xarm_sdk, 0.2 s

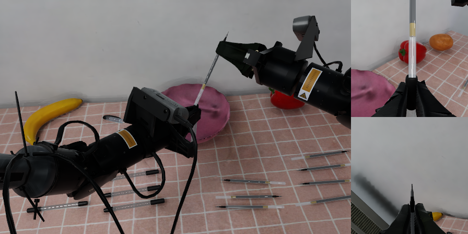R 451 -47 279, 63 77 5, 61 -46 -64, 4. L 401 15 180, 64 -74 -19, -74 -66 8, 8. Camera 22 23 557, 70 4 -71, -1 -100 -7
right.set_servo_cartesian([451.2, -47.1, 278.6, -85.6, -49.8, -42.8])
right.set_gripper_position(31)
left.set_servo_cartesian([401.0, 15.4, 179.8, 158.4, -78.1, -27.0])
left.set_gripper_position(71)

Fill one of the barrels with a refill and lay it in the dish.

right.set_servo_cartesian([452.5, -48.1, 274.7, -87.0, -50.3, -41.8])
right.set_gripper_position(0)
left.set_servo_cartesian([401.0, 15.4, 180.0, 158.3, -78.1, -27.0])
left.set_gripper_position(0)
